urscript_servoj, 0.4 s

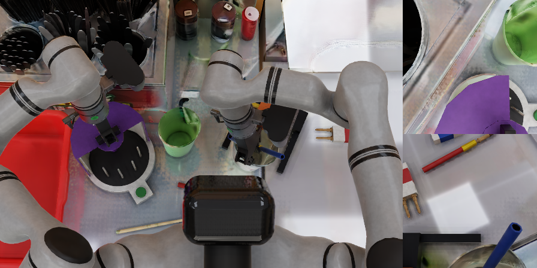R joints 88 101 -139 -68 -95 -98 7, 270 -74 124, -11 -23 -97, -91 42 1, 21. L joints -48 -74 107 101 102 107 -181, 298 231 177, 0 0 -100, -84 -54 0, 12. Camera -62 38 1220, 33 0 -95, -1 -100 0
servoj([1.5329, 1.7557, -2.4199, -1.1818, -1.6662, -1.7114, 0.1293]) # right
rq_move(172) # right
servoj([-0.8293, -1.2841, 1.8722, 1.7640, 1.7813, 1.8598, -3.1655]) # left
rq_move(208) # left

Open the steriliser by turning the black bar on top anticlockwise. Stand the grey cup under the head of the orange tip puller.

servoj([1.5359, 1.7189, -2.3959, -1.2386, -1.6547, -1.7317, 0.1574]) # right
rq_move(171) # right
servoj([-0.8311, -1.2844, 1.8728, 1.7594, 1.7824, 1.8591, -3.1694]) # left
rq_move(137) # left
